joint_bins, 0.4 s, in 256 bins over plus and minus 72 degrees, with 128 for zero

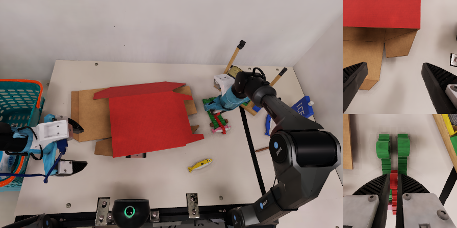R joints -1 104 -70 4 51 -16, 378 -272 34, 16 5 -99, 25 -97 0, 12. L joints 15 75 -39 -42 66 117, 221 200 89, 16 -59 -79, -98 -19 -5, 92. Camera 2 -1 711, 47 -12 -88, -5 -99 10

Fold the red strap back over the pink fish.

128 129 128 128 128 129 0 128 128 128 128 128 128 255
